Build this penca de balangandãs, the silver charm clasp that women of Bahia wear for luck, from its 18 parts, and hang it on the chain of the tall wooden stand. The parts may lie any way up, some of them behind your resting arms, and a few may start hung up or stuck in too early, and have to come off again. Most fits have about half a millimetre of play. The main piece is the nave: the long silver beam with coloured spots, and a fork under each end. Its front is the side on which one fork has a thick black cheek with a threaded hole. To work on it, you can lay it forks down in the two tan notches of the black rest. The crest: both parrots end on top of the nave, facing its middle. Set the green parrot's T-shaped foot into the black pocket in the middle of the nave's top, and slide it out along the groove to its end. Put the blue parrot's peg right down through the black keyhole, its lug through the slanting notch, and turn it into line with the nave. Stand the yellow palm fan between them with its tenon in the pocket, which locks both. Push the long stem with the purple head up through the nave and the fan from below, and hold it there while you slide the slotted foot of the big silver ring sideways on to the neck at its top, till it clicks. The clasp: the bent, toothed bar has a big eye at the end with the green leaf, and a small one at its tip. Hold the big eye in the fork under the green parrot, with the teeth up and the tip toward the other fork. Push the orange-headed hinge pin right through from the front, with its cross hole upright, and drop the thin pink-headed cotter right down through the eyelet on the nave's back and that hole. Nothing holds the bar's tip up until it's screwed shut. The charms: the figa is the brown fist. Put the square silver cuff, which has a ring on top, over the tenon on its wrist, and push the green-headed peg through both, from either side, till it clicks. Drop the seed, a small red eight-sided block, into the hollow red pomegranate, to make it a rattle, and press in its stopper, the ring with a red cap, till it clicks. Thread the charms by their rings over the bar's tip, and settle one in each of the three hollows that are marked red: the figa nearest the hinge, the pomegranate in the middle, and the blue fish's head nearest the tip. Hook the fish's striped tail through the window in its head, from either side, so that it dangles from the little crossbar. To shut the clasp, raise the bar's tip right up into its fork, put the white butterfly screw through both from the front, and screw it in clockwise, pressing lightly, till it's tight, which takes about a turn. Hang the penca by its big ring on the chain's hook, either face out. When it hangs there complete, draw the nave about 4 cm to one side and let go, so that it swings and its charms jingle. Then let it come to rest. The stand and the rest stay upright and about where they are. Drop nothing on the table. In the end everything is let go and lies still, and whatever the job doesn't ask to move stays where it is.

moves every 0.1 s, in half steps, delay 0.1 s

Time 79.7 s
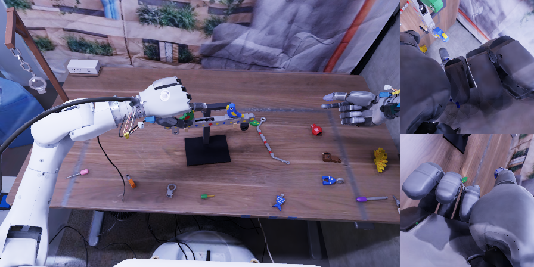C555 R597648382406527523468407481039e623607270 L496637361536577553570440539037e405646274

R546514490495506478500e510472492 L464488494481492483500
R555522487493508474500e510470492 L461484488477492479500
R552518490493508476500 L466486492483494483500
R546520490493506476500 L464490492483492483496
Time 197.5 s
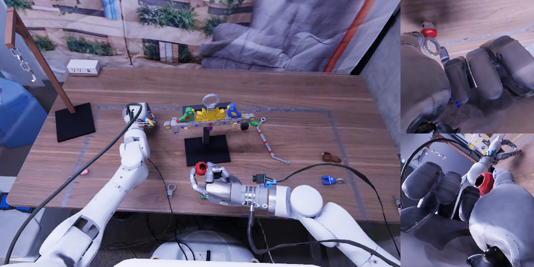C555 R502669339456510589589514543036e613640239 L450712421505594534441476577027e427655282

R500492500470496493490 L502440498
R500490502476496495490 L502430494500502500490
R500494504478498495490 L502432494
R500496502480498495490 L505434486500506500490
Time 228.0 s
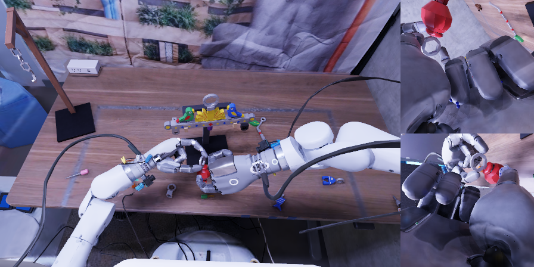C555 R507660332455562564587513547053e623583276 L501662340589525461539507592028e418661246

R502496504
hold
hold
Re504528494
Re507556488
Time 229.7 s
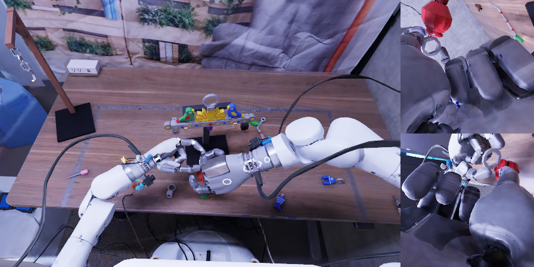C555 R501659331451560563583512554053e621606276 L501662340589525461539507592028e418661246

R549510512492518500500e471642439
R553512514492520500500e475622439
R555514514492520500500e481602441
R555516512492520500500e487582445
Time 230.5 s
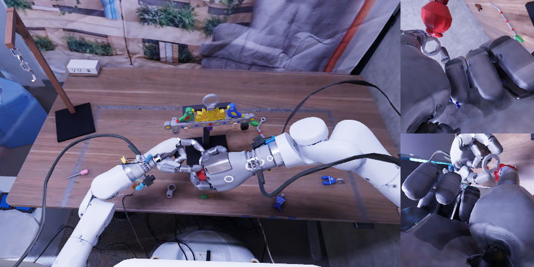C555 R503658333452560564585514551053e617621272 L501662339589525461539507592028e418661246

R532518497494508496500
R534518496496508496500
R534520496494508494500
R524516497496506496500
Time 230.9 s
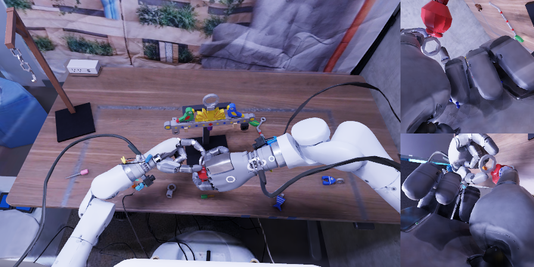C555 R505659333454561564586513549053e617624271 L501662339589525461539507592028e418661246

R512506499
R510504500
R506502500
R504502500
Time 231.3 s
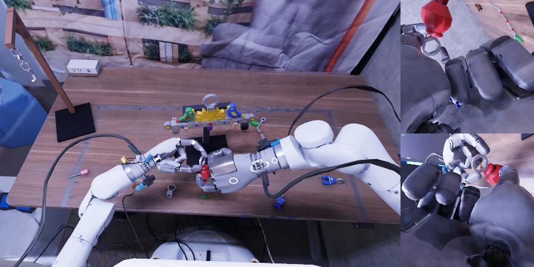C555 R506660333455562564587513547053e617625269 L501662339589525461539507592028e418661246

hold
hold
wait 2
R485486479492502510500
R470470457487502523500
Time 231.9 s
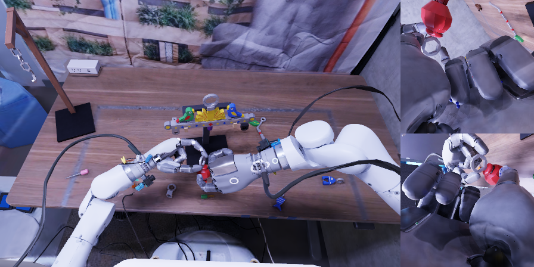C555 R506660332455562564587515547053e617625268 L501662339589525461539507592028e418661246

R470472457489502523500
R476472459487504523500
R474462453485504529500
R480470465489504523500
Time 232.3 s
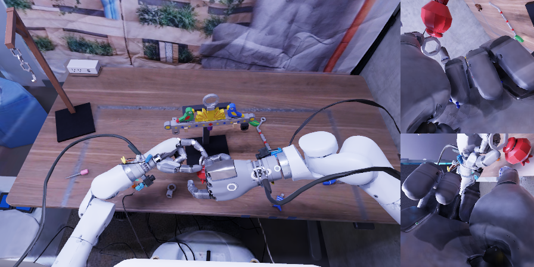C555 R500653323446559559584533543053e618628262 L501662339589525461539507592028e418661246

R484468467485506523500
R482454463483508529500
R489470474489504521500
R495470480489506521500
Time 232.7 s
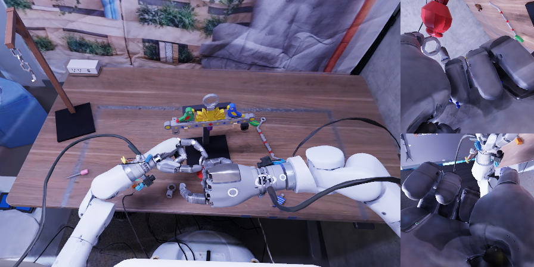C555 R497645316438555556578551537053e619630253 L501662339589525461539507592028e418661246

R495452480485510529500
R499444482481512533496
R505446488479514533500
R514446497482516535500
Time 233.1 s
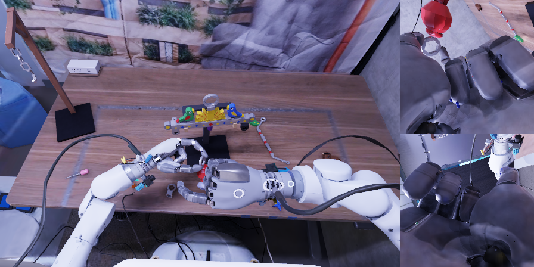C555 R496636313431548555568569526052e618633243 L501662339589525461539507592028e418661246

R518448503481516533500
R529452513479516533500
R535454518481518533500
R543460528481520531500 L511510481514506503490
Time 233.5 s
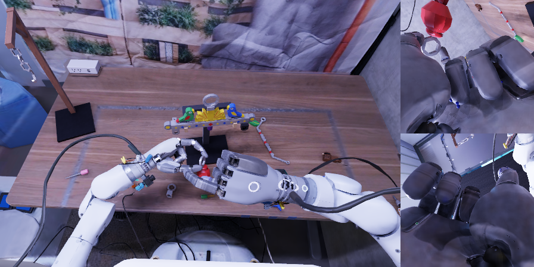C555 R500625314427538557552585509051e615636232 L501662339589525461539507592028e418661246

R549464532479520531500 L524520463528512509490
R558470537481522529495 L532526457532516509490
R562476541481522529495 L530522459532516509490
R541488528487514519500 L519514475520510505490
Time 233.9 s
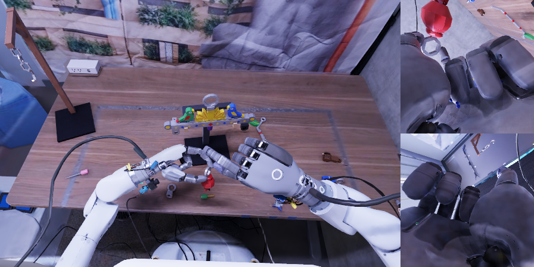C555 R508618319427531561535593494048e612639222 L505666333584535459545494589028e420661248

R543494528489514517500 L519512479520508505490
R556490534485516521500 L523518473524510507490
R551492532487516517500 L521512475520510505490
R551500532489516515500 L519512481520510505490
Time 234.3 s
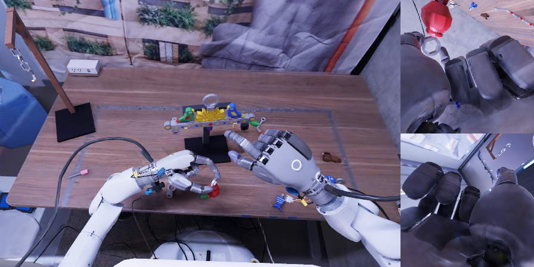C555 R518615325430527566519596481046e608641216 L510670326579547460553481582028e422662251

R562500533487518519500 L521516479524510507490
R560502533487516519500 L521512483522510505490
R559506531487516517500 L519510487522510505490
R566508533487518517500 L521514487524510505490
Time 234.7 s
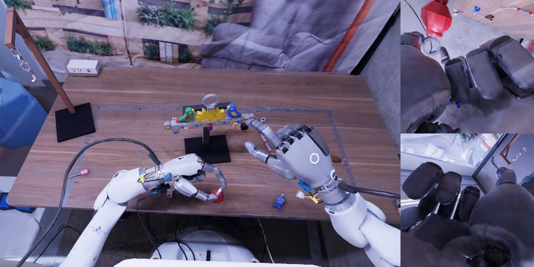C555 R529614331434524571505596472046e605642211 L514673321574556462560472575028e424662255

R568512533487518517500 L521512487522510505490
R567516531487516517500 L522512491522510505490e505496528
R569518529485518517500 L522510493522510505490e503496530
R573520531485518517500 L520514491522512507490
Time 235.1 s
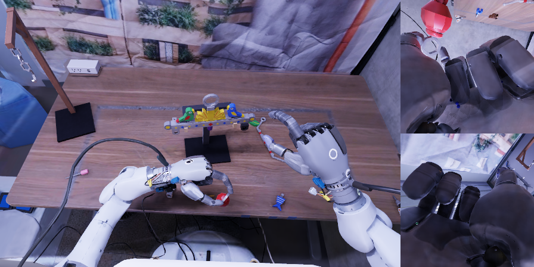C555 R541616336440524576490593464046e603642207 L518676318569565467566463565028e427662259

R547514518490512510500 L512508497514506503490
R547518518492512508495 L514504501514506501490
R557520519489514513495 L516510499520508503490e499494524
R573526525487518515500 L518510499522508505490e497492528
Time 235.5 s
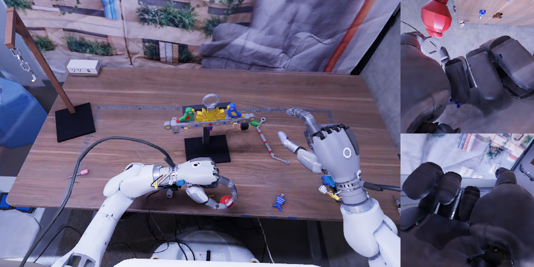C555 R551619340445524580479589459042e600643204 L521679317565571471571458556028e429662263

R551520516490512510500 L510506500514506505490
R551522514490512510500 L512506499516508503490
R561528515489514513500 L518510499520510505490
R573534519487518513500 L520510501522510505490
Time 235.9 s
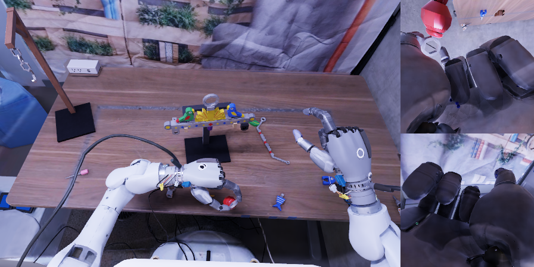C555 R562622344450526583469583455040e598643202 L524682316561576476576454546028e429661268

R551524512492512508500 L514504501516506503490
R548524510492512508500 L512506501516508503490
R559530511489514513500 L516510501520510505490e489488527
R573538513487516515500 L518510503522510507490
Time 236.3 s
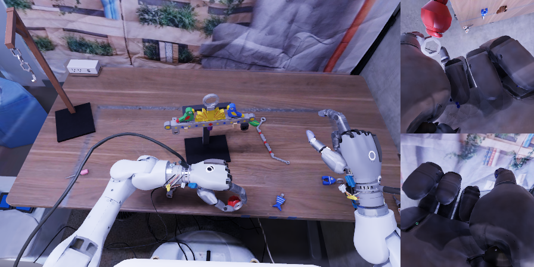C555 R573627346455528585459578453040e596643200 L527684316557580483579451536028e428660272

R550528508492512508500 L512506503516506505490
R550530506492512508500 L514504503516508503490
R558534505488514511500 L518508507520510503490e487484531
R570542507487516513500 L520508507522510505490e486482535
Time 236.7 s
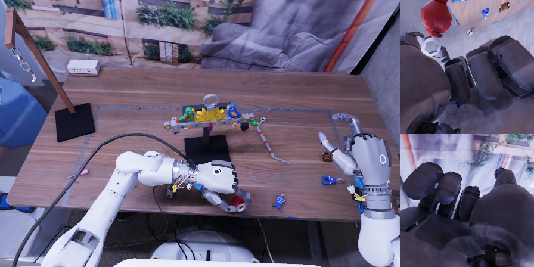C555 R581632347460530587451573452040e595644199 L530687316554584489583451527028e429659275

R548528502492510508500 L512508505516508505490
R548532500492512506496 L512508503516508505490
R558538501488514509500 L516512509520508505490e487482529
R568546501487516513500 L522508509522510503490e484476537
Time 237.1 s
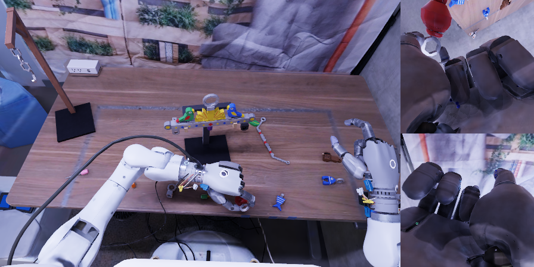C555 R593639348466534588441565452037e593644198 L533689317550586498586451515028e427656280

R548530500492510508500 L510510506516508505490
R546532496492512508500 L510512508516508505490
R556538495490514508500 L517514511520510505490
R566548495488516511500 L523510513522510505490e492472540
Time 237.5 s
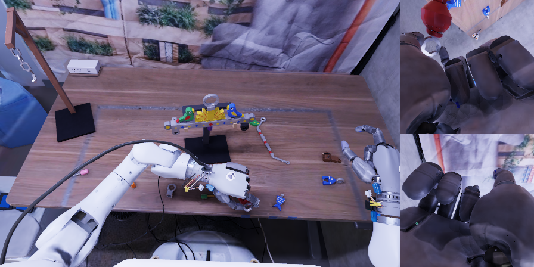C555 R603645348471538588434558453036e592644197 L536692319547588506588453504028e426653285

R548534496490510508500 L518500509516508503490e484470537
R546532494490510508500 L509510512516508507490
R554538492490514508500 L513514515520510507490
R565550487488518511500 L521510517524510505490
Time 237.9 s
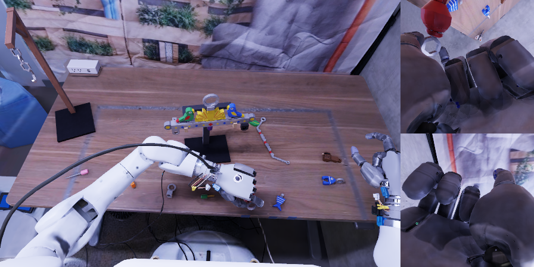C555 R613652347476542587427551455036e591645196 L539695321544589514590456493028e425649291

R546536492492512508500 L519502511516508501490e501480528
R544532490492510506500 L519504513514508501490e501476532
R551540488490512508500 L515514521520510507490
R563548483488516511500 L517516525524510507490
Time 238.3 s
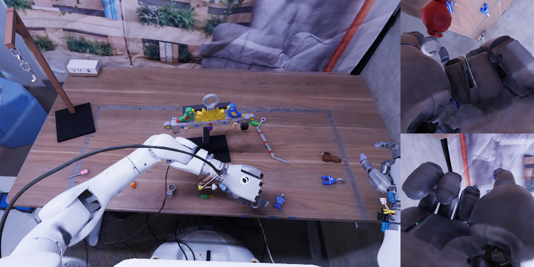C555 R622660345480546587421544458036e589645196 L543697323543587522590460482028e427645296

R544534488492512508500 L517504515516506503490
R542532488492512506496 L517506517514506503490
R549540484490514508500 L519510525518510505490
R559550479488516511500 L523510529522510505490
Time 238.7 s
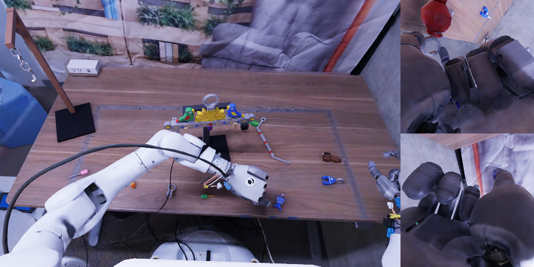C555 R630666343485550585416538462034e588646196 L545699326542586529590465474028e429644299

R541534486492510508500 L517504521516506503490
R541532484492512508500 L515506521516508503490
R549538478490514508500 L517512529520510505490
R555548471488516511500 L522510535522510505490
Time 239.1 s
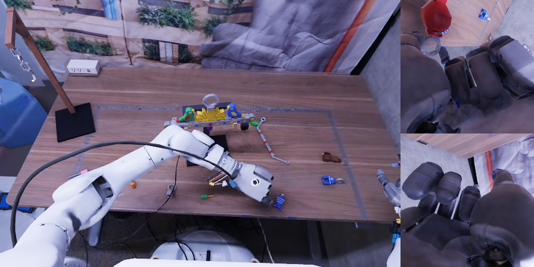C555 R640675339489556582410530468032e588646196 L549702332541583539589473464028e434641304

R539534480492512506500 L517504523514508503490
R537534480492512506500 L517506525516508503490
R543540474492514508500 L520512533520508505490
R553548468488516511500 L522512535522510505490
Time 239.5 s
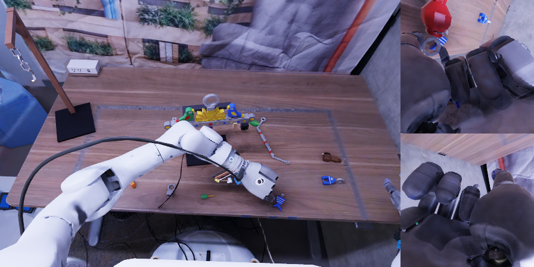C555 R648682334493560580406524474032e587647196 L552704337541579546588481456028e438638307

R537534476492512508500 L517506523514508503490
R535530476492512506500 L513510521514506503490
R541540468490514508500 L515516525516506503490
R550548460488516511500 L517520527518508505490
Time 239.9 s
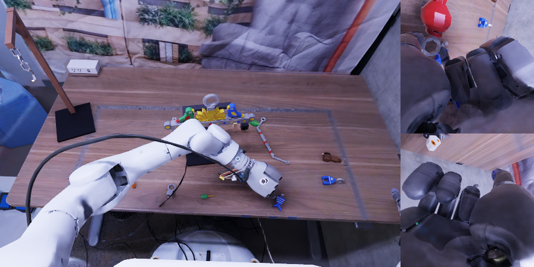C555 R656689329497565576403517481032e586647196 L555707342541574553586489450028e443635309

R535534472492512508500 L513512517512506503490
R533530470494512508500 L506516508
R535536466492514508500 L502524506
R538540460490516508500 L500530504
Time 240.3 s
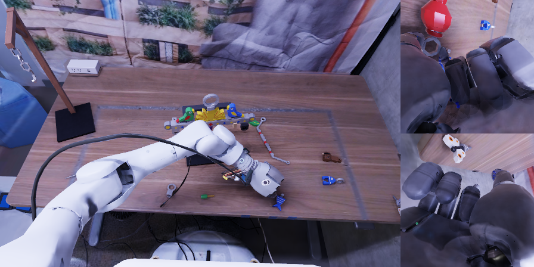C555 R663696323500569572401511489032e586648196 L557711345541571557584494446028e446635310

R531532469492512508500 L500526500
R517516483496506504500 L500514498
R514520491496506502500 L500510498
R512524495496506504500 L502510500
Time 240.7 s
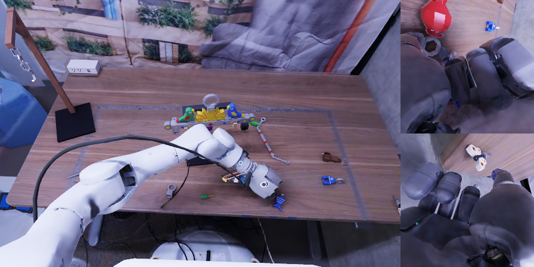C555 R668701317502573569400507495032e585648197 L557714345541571557584494446028e447635310

R510528496496504504500 L500512500
R506522498498504502500 L500510500
R506520500 L500508500
R504520500498502504500 L500506500
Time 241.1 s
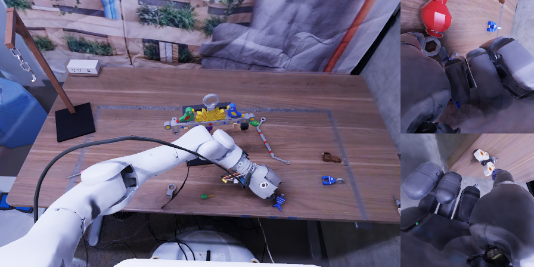C555 R670705317503574567400506498032e585649198 L557716345541571557584494446028e448636309

R506520498 L500506500
R506516500498504502500 L500506500
R504514500 L500506498
R500510502 L500506500
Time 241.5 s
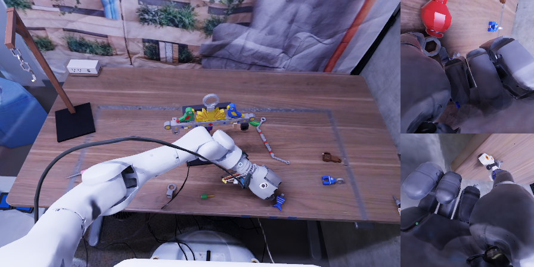C555 R672708316503575566400504500032e586650200 L557717345541571557584494446028e448636309

R498508500 L500504500e500494506
R498506500 Le498494506
R498504500 L496502502
R498504500 L496502504
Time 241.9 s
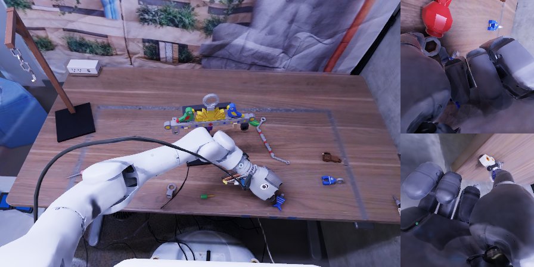C555 R672708316503575566400504500032e586650200 L558717345542571556584493446028e448635310

R498504500 L496502504
L496502502
hold
hold
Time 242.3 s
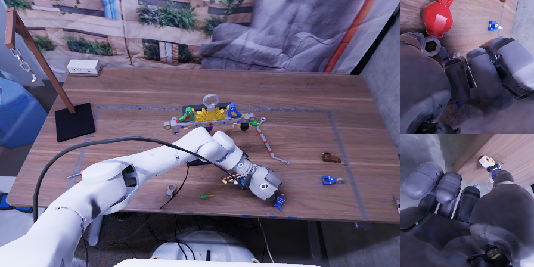C555 R672709316503575566400504500032e585650200 L557717345542571557584494446028e448635310

hold
hold
L500502500500500500514
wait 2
L502498498500500500493
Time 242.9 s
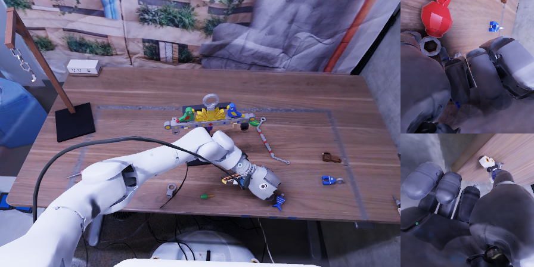C555 R672709316503575566400504500032e585650200 L557718345541571557584494446035e448635310

L500498500500500500491
L502498500500502500495
L504496498
L504496500
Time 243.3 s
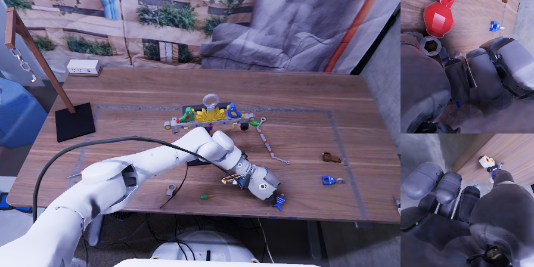C555 R672709316503575566400504500032e585650200 L556718345541572556584494446030e448635310

L504496500
L502494502500500498509
L502492502500500500509
L502494502500500500513
L502496504500500500510
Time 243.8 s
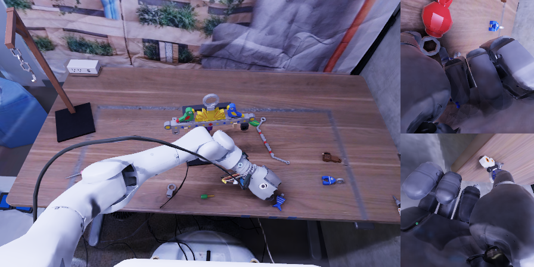C555 R672709316503575566400504500032e585650200 L557717345541571557584494446037e448635310

L502496502500500500505
L500498504
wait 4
R499512512500500502500
R497522522498498504500
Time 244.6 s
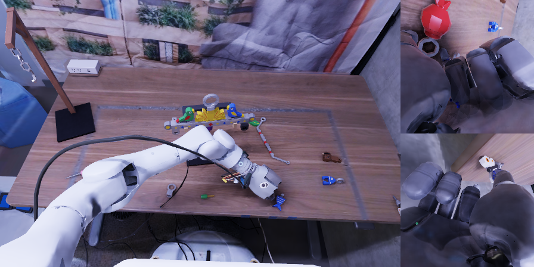C555 R672709316503575566400504500032e586650201 L557717346541571557584494446043e449634310

R497522528
R499514522500498502500
R499514516
R499512514
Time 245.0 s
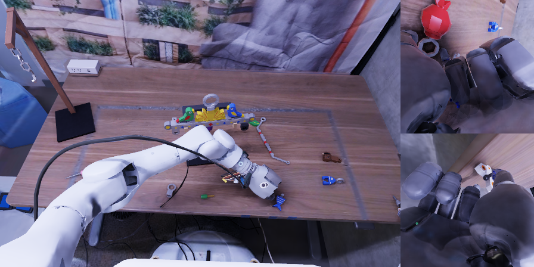C555 R671713320501575566400502499032e587652205 L557717346541571557584494446043e449634310

R501512512
R501510512
R500506508
R500500508500500500487
